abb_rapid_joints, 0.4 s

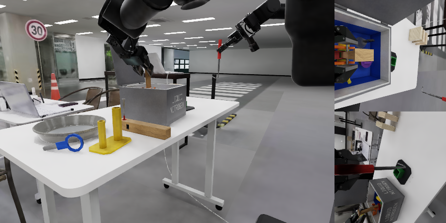R joints -52 -97 41 -137 75 -40 8, 403 -245 320, 62 45 -64, -58 82 1, 18. L joints -74 60 -79 -85 47 16 -56, 532 206 211, 16 -75 -64, -98 -20 -1, 39. Camera -48 826 240, 59 -78 -23, -80 -60 0
T_ROB_R: MoveAbsJ [-51.6,-96.8,41.3,-136.6,75.4,-40.2,8.4], vmax, fine, tool0;
T_ROB_R: g_MoveTo 18.3;
T_ROB_L: MoveAbsJ [-73.7,59.7,-78.5,-85.1,47.0,15.9,-55.8], vmax, fine, tool0;
T_ROB_L: g_MoveTo 39.2;

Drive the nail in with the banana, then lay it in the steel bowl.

T_ROB_R: g_MoveTo 4.2;
T_ROB_L: MoveAbsJ [-73.2,58.7,-78.8,-84.8,46.9,15.9,-55.1], vmax, fine, tool0;
T_ROB_L: g_MoveTo 40.1;
